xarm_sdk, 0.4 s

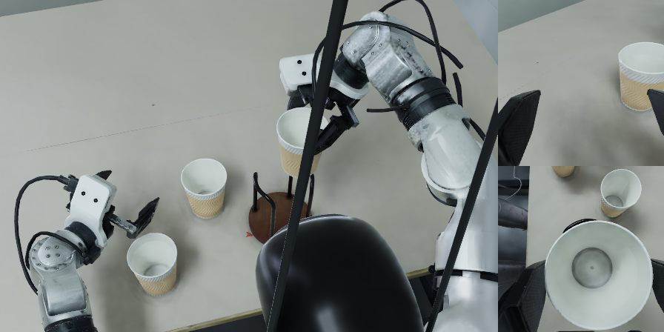R 359 -85 223, -2 54 -84, 100 2 0, 71. L 398 163 114, 72 -65 -24, -69 -72 -11, 82. Camera -148 120 879, 57 -15 -81, -25 -97 0
right.set_servo_cartesian([359.0, -84.6, 222.6, -179.7, -32.8, 91.1])
right.set_gripper_position(730)
left.set_servo_cartesian([398.2, 163.0, 113.5, -155.7, -74.9, -67.2])
left.set_gripper_position(850)

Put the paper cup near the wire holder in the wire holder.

right.set_servo_cartesian([356.6, -62.3, 183.5, -179.5, -33.8, 99.7])
right.set_gripper_position(674)
left.set_servo_cartesian([398.2, 163.0, 113.6, -155.8, -74.9, -67.1])
